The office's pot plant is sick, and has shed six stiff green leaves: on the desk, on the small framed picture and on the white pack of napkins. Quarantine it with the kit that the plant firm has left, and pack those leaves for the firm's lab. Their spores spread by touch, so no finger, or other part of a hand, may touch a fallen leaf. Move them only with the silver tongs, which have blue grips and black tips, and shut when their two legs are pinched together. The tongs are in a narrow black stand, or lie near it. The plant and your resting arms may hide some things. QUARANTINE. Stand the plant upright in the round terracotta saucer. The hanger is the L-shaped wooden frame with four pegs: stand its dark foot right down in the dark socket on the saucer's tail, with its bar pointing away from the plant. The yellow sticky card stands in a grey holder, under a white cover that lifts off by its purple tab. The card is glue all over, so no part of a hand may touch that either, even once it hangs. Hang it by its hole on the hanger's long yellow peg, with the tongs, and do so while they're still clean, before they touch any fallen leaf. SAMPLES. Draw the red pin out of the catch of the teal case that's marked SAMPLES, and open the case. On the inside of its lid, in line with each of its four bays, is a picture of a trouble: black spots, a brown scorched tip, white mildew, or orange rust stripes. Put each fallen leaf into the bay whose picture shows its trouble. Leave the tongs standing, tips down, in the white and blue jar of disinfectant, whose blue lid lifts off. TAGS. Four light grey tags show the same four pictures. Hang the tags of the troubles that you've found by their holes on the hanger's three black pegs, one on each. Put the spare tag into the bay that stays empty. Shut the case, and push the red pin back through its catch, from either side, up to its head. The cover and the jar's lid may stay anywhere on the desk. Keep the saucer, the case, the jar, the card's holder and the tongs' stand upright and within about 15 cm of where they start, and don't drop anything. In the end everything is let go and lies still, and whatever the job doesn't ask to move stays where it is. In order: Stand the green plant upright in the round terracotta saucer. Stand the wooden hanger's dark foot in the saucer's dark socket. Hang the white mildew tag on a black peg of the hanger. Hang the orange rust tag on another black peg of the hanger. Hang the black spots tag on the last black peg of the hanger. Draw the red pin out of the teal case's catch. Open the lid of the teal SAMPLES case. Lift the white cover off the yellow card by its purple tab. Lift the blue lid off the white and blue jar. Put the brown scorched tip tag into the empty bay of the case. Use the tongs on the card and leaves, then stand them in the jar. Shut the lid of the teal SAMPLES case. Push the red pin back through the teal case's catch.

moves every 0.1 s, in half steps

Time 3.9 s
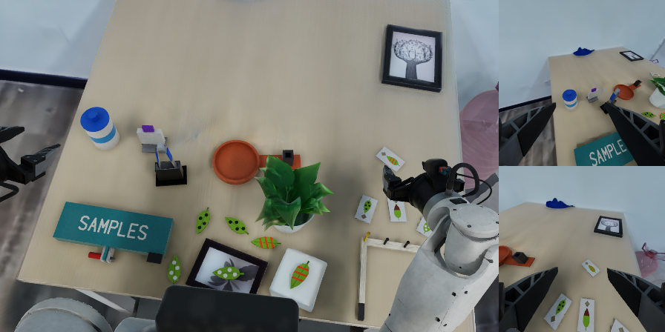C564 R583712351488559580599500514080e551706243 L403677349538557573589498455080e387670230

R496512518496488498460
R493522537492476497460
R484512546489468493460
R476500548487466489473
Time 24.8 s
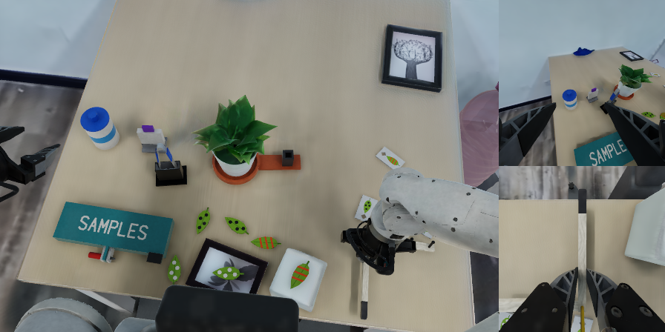C564 R564739309497599484401499514012e603620275 L403677349538557573589498455080e387670230

R487468533524490494490
R478456544532488493490
R476452548534486495490
R474452548532484495490
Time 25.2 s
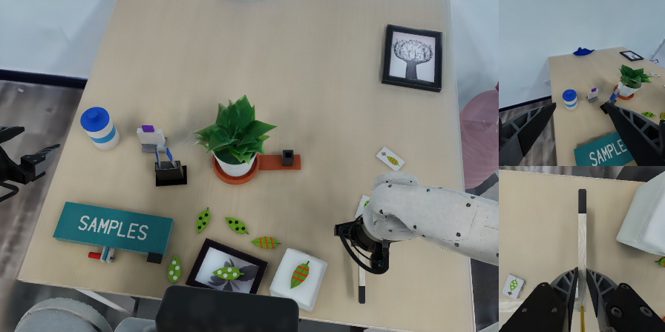C564 R560731317502600505400502505012e605618271 L403677349538557573589498455080e387670230

R476452548532486495490
R474452548532486497490e510500481
R472454549532486497490e510504481
R472458547532488499490
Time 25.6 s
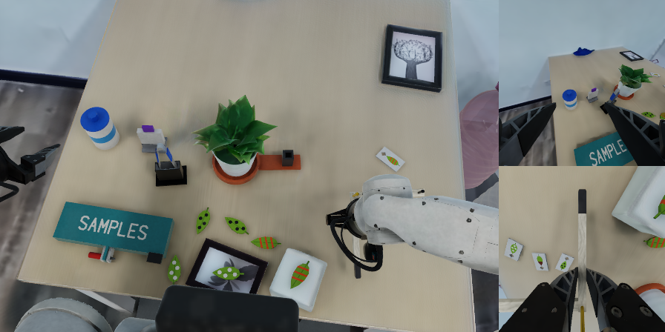C564 R556722327503596529400505495012e606617268 L403677349538557573589498455080e387670230

R472458545530488499490
R472458545532490501490
R470458547532490501490
R468462545530492503490
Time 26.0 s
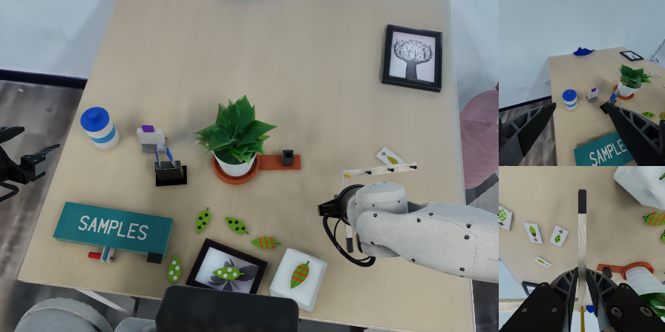C564 R551715336501588548401507490012e607617267 L403677349538557573589498455080e387670230

R466462547532492503490
R465466543532494503490
R465468543532496503490
R463470543532496503490
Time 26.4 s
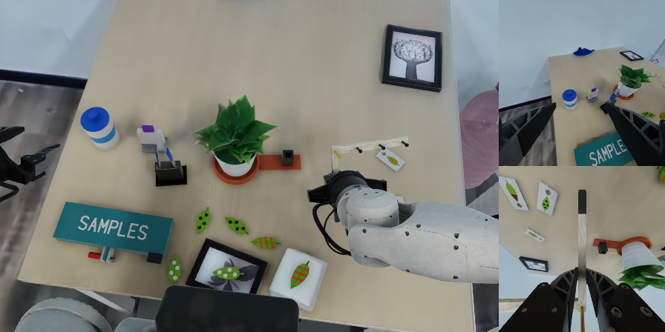C564 R544705348496571571401507488012e605619271 L403677349538557573589498455080e387670230

R461474541531496505490e487520533
R459478544533500505490e482526544
R461484543533502505490
R453494540531502505490
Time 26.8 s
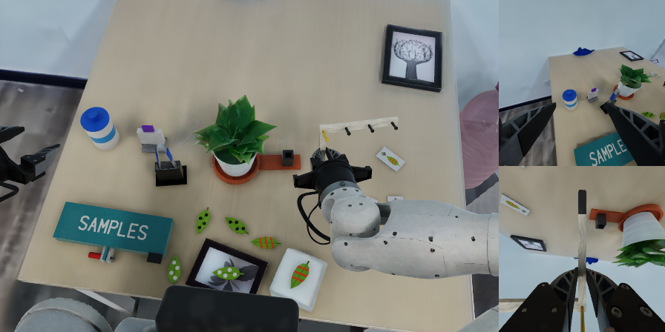C564 R537699358495550587401506491012e601623279 L403677349538557573589498455080e387670230

R453494542531504507490
R464502521516500505490
R467508517514500503490
R470500527520504504490
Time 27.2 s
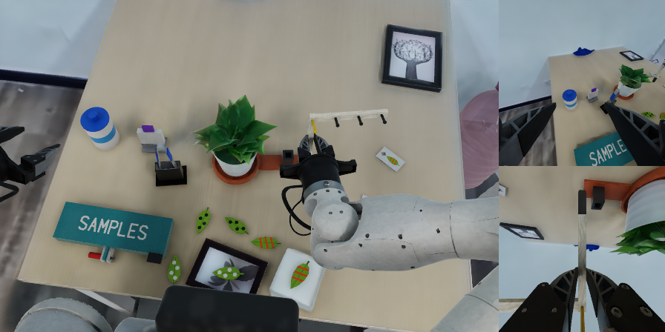C564 R531698365496534594400503495012e594628289 L403677349538557573589498455080e387670230

R466508523516502503490
R473508514510500501490
R479506512510500503490
R481504512510502503490
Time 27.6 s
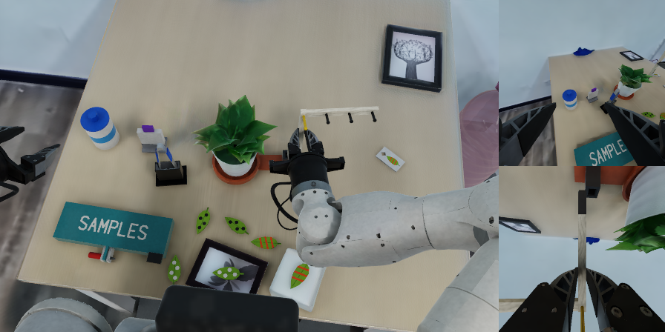C564 R527698369497525597400502496012e588633295 L403677349538557573589498455080e387670230

R483506509508502501490
R483504507506500501490
R487504507504502502490
R489502507506502503490e492522505
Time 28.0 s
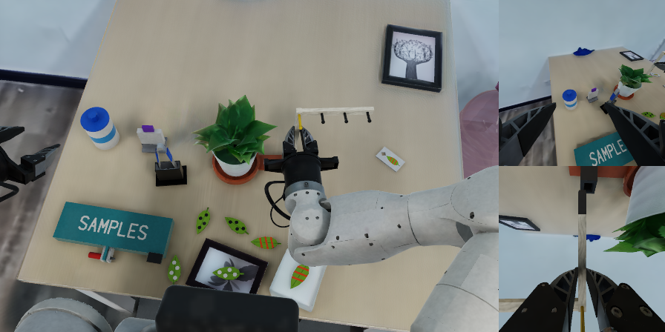C564 R525699370498520598400502498012e585636297 L403677349538557573589498455080e387670230

R487502507506500503490e494524504
R490508505504502502490
R492502505
R492500501
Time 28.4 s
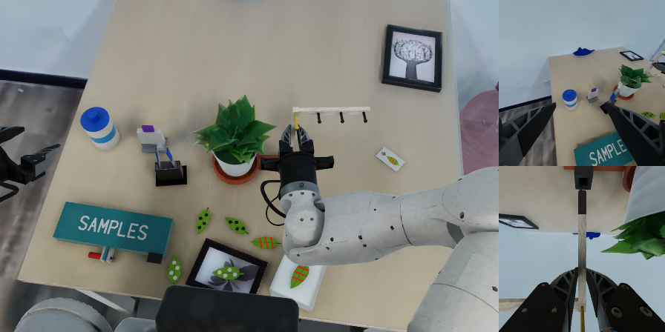C564 R523700371499518598400501499012e584639298 L403677349538557573589498455080e387670230

hold
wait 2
R498504498
R500510496502500504490
R502516496
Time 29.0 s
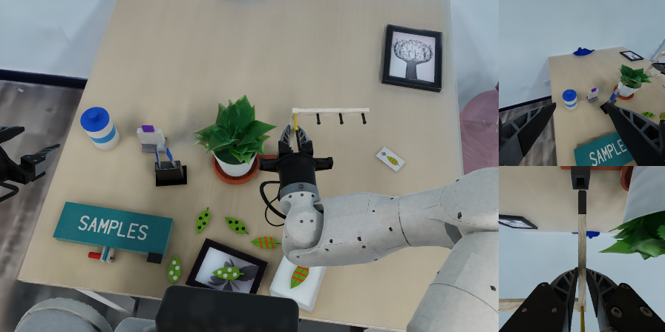C564 R523701371498516599400499498012e583640298 L403677349538557573589498455080e387670230

R502518498
R500516498
R500516498e505524494
R500518498e507528491
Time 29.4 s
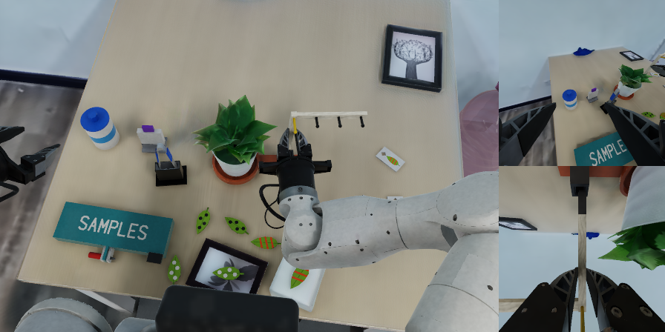C564 R523703371498516599400499498012e583643298 L403677349538557573589498455080e387670230

R504522500
R504528498
R504536496
R503542492494500497490
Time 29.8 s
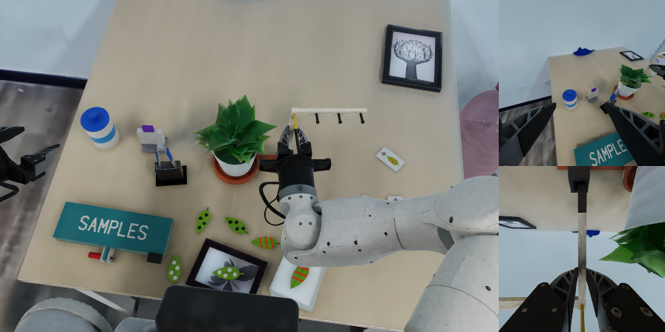C564 R523703373498513599400498498012e583646298 L403677349538557573589498455080e387670230

R503546486492500497490e503530492
R504548482492500497490e505532490
R508548479490502497490
R510552481488502497490
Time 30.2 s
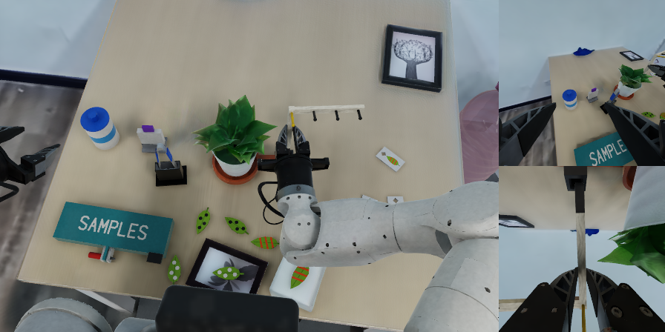C564 R522704374497511599400498498012e583648297 L403677349538557573589498455080e387670230

R510556481488502497490
R510558479488502497490
R508560477488502495490
R506558475488500495490e503528490
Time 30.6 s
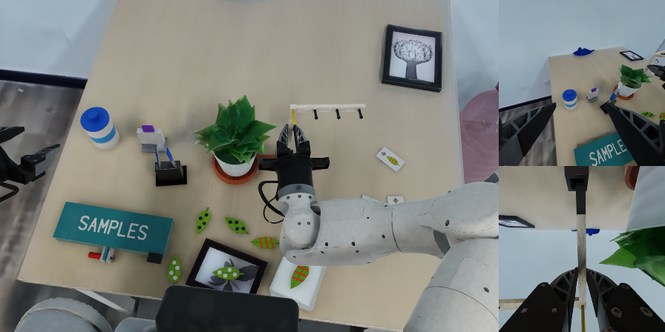C564 R522704374498510599400498498012e583649297 L403677349538557573589498455080e387670230

R506558475486500495490e505526490
R510556475486502497490
R512556475486502495490
R512554475486502495490
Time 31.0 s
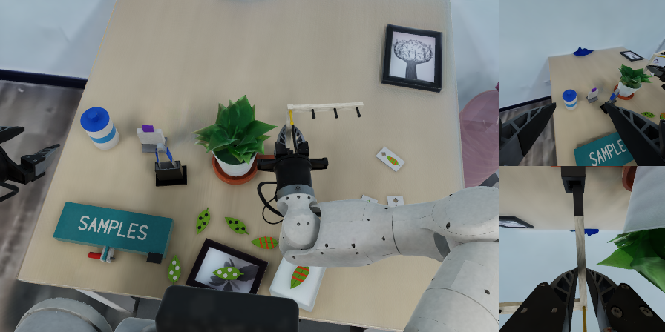C564 R522705374497510599400497497012e584651296 L403677349538557573589498455080e387670230

R512554475486502495490
R512552475488502495490
R512552475488502495490
R510552477488502495490
R510550477488502495490
R510550477488502495490
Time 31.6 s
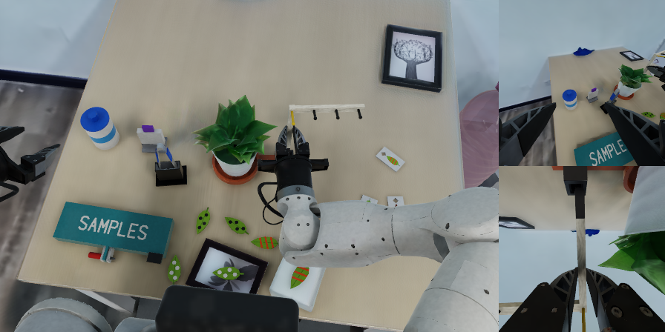C564 R522706374498511599400498498012e584651296 L403677349538557573589498455080e387670230

R508548477488500495490
R508548477488500495490
R508546477488500495490
R510546477488502495490
R510546479488502495490
